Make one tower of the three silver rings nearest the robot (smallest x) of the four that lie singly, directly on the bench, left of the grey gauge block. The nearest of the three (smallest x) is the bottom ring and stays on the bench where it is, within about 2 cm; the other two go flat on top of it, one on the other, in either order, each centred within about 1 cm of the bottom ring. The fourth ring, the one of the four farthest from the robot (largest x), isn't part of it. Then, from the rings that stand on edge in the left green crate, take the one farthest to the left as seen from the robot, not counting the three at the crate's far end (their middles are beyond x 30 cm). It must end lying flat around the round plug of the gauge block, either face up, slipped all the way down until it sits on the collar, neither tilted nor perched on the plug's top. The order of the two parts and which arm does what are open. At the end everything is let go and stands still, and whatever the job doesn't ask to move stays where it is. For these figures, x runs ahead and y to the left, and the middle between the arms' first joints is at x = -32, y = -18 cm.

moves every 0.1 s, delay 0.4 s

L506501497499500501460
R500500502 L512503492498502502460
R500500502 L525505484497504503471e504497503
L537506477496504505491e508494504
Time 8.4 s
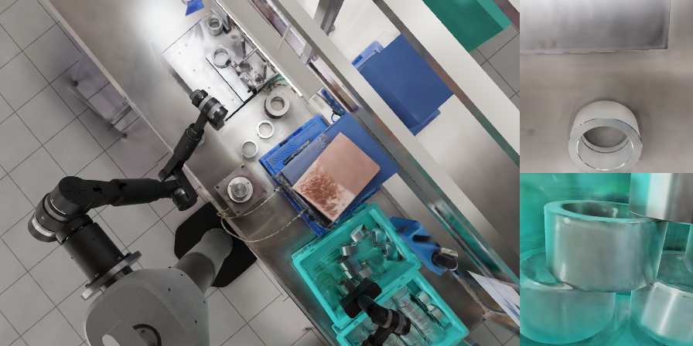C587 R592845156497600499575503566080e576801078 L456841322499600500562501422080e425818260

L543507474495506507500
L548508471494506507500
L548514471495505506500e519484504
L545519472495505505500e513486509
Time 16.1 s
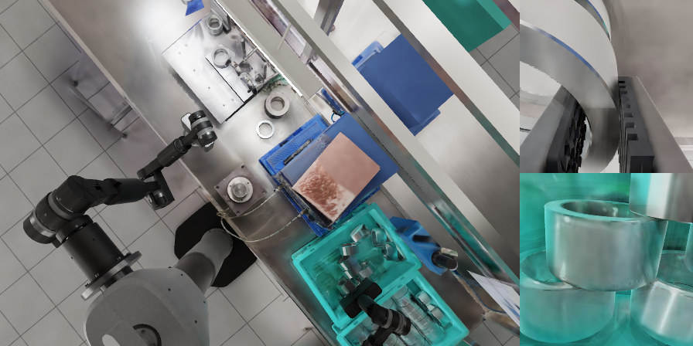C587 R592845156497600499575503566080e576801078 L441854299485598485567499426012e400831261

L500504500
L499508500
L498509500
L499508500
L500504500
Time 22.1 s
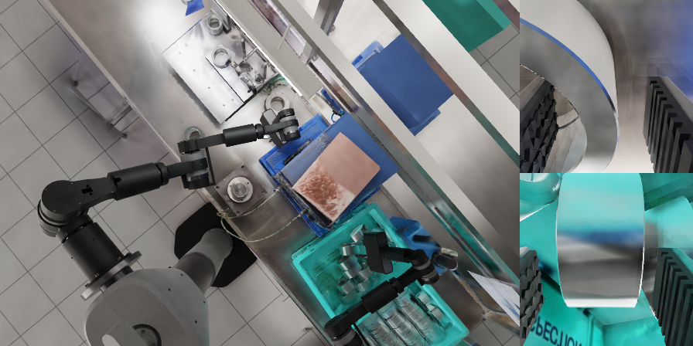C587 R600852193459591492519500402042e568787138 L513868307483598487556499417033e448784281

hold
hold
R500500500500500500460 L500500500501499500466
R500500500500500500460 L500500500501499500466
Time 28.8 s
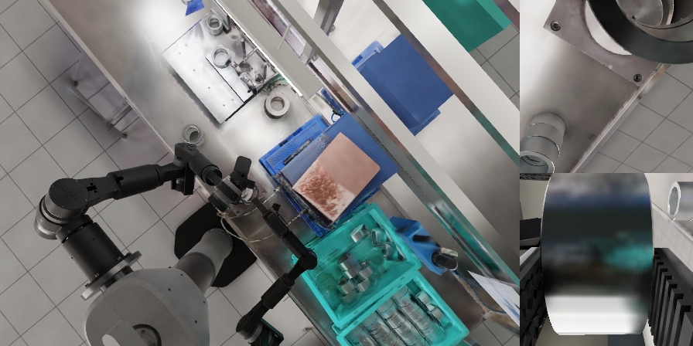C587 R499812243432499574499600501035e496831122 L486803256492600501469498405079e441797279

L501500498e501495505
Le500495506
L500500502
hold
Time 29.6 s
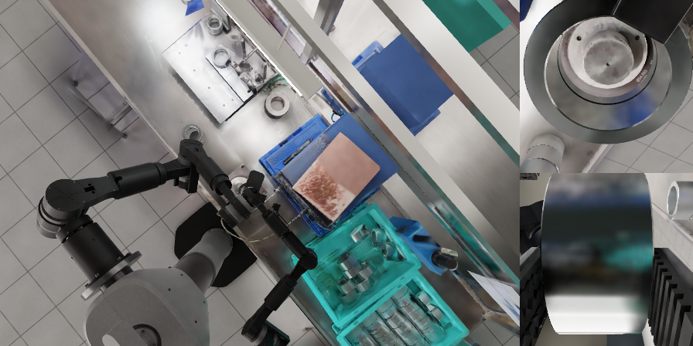C587 R499812243432499574499600500035e501832120 L493803248493600502465500406079e446789280

L499511499
L499511501
L499512501e494503506
L498511500
L498510501
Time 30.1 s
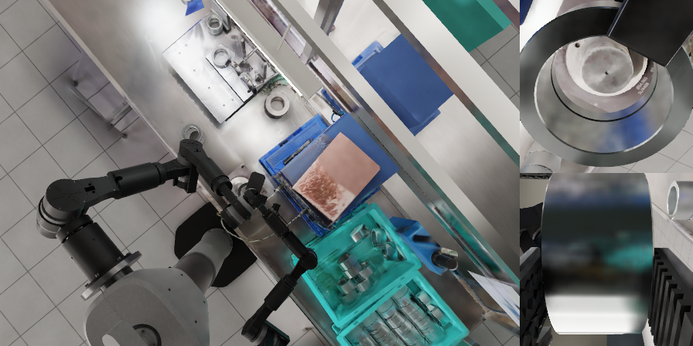C587 R499812243432499574499600500035e501832120 L494807247493600503466500406079e445791280

L499506501
hold
hold
hold
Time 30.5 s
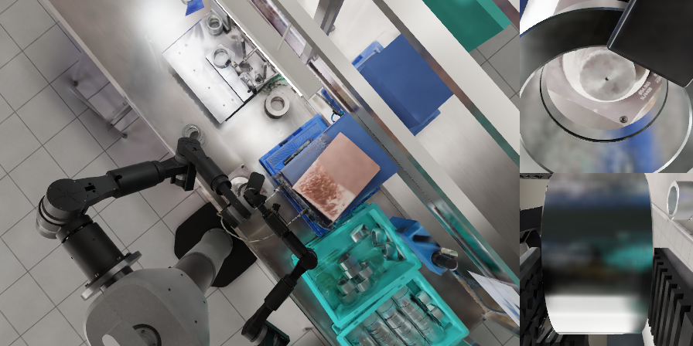C587 R499812243432499574499600500035e501832120 L494811248493600503465500406079e443792282

L500500500500500500460
L500500500500500500460
L500500500500500500460
L500500499500500500460
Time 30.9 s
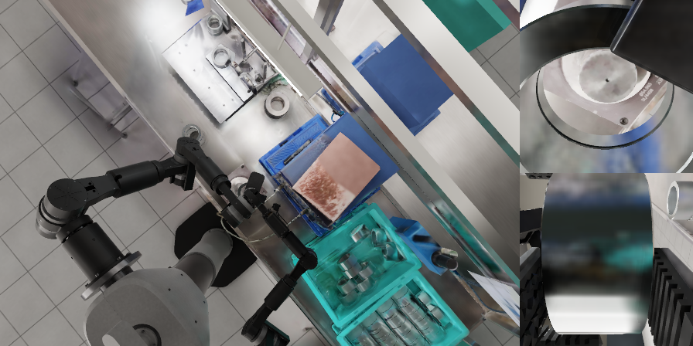C587 R499812243432499574499600500035e501832120 L494812248493600503466500406079e442793282

L500500500500500500460
hold
hold
hold
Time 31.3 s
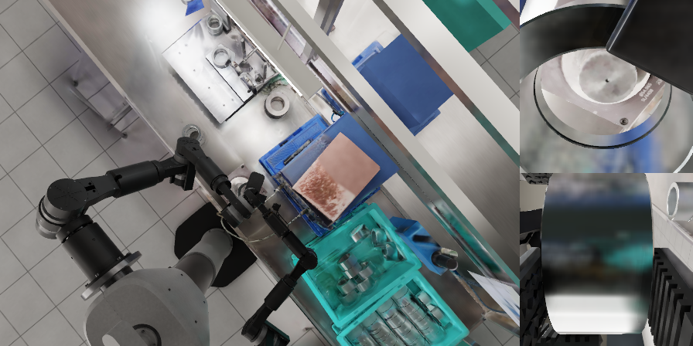C587 R499812243432499574499600500035e501832120 L494812248493600503465500406075e442793282

hold
R500500500500500500514
R500500500500500500514
R500500500500500500510
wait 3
R506500493
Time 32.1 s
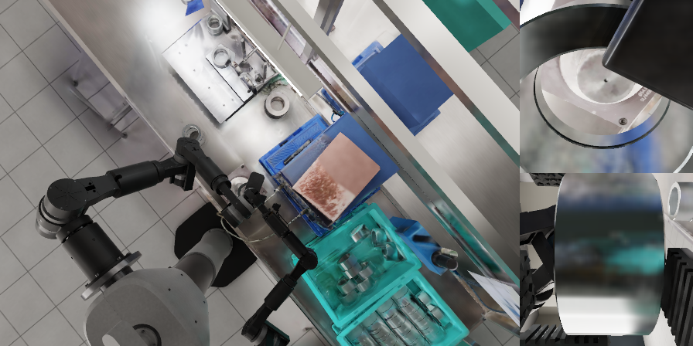C587 R499812243432499574499600501048e501832120 L493813247492600502465500406075e442793282

R511500487
R523501474 L497505501
R534502463e525508472 L494510502
R536504463e526507471 L487522504
R532505465 L481532506501500501490
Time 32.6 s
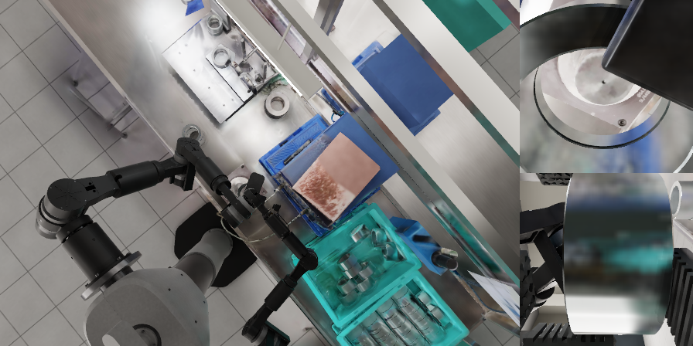C587 R500811242432499573499600501048e502832118 L494812247493600502465499406075e442794282

R522503476 L482534505e477528497
R514503486 L487532504e478528492
R507501494 L492523500
R502501498 L495516499
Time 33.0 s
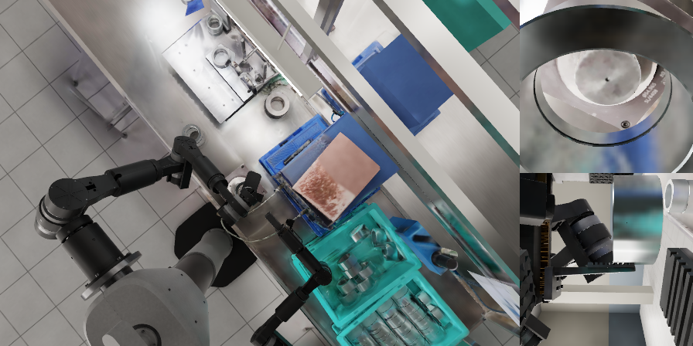C587 R514811226432498573499600502048e510835109 L489820249493600503466501406075e437799283

L499507500
Le499505493
Le500505493
L500500497
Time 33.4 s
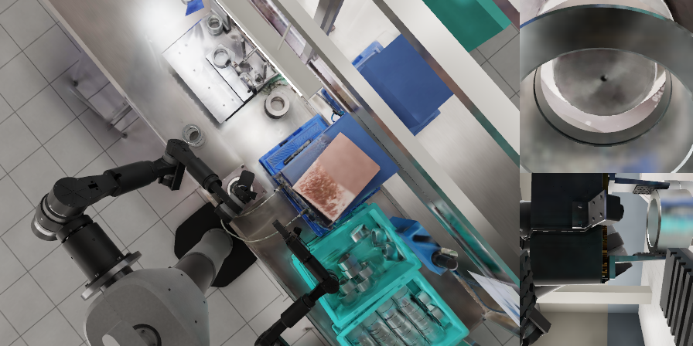C587 R518811222432499574499600501048e513835106 L485830250492600503466500406075e430807282

hold
hold
hold
L499502501
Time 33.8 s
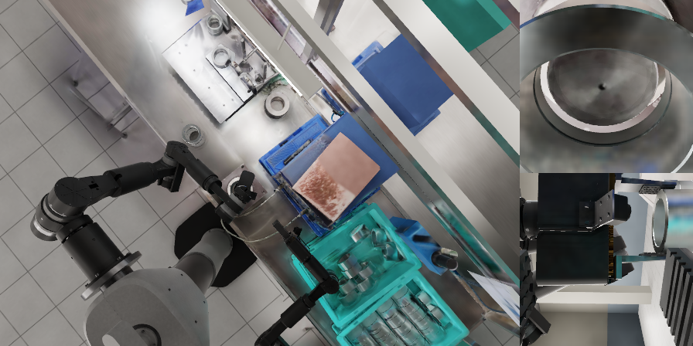C587 R518811222432499574499600501048e513835106 L485831250492600503466500406075e429808281

L498504502
L498504501
L499504501e497509489
L500506500e497511486
L499509497
L499511499
L500513500
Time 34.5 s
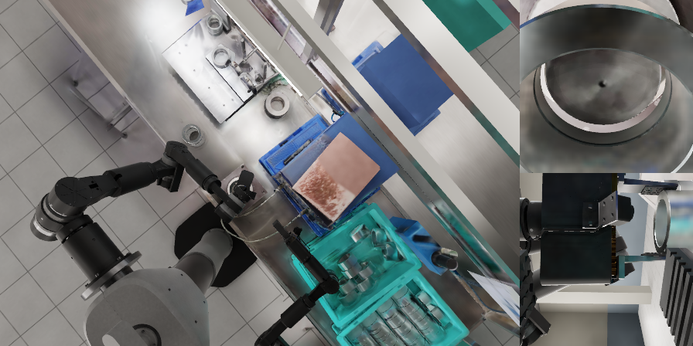C587 R518811222432499574499600501048e513835106 L485832251493600504465501406075e428809280

L500514500e494510491
L499514500e493511488
L499511498
L499508499
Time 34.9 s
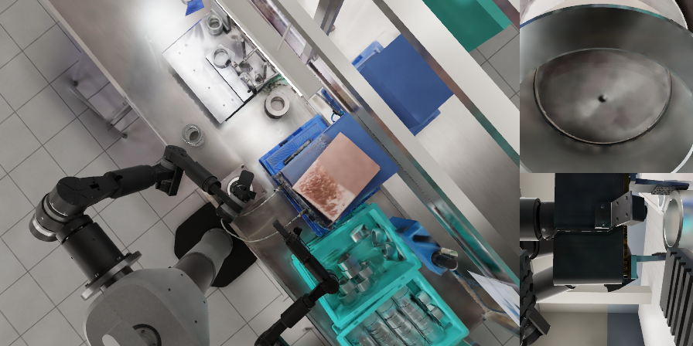C587 R518811222432499574499600501048e513835106 L485836250492600503466500406075e426812277

L500505500
Le499503495
Le500502495
hold
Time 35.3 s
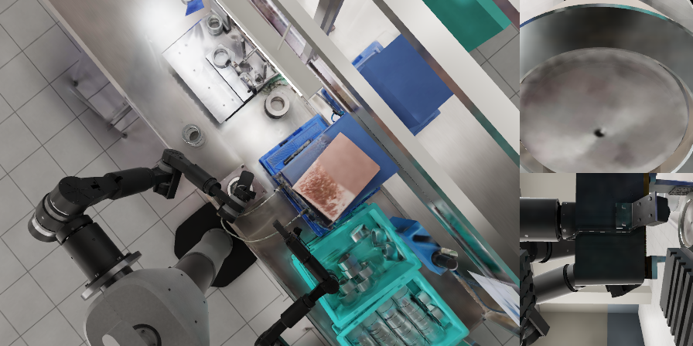C587 R518811222432499574499600501048e513835106 L485841250492600503466500406075e424815275

hold
hold
L500500500500500500514
L500500500500500500505
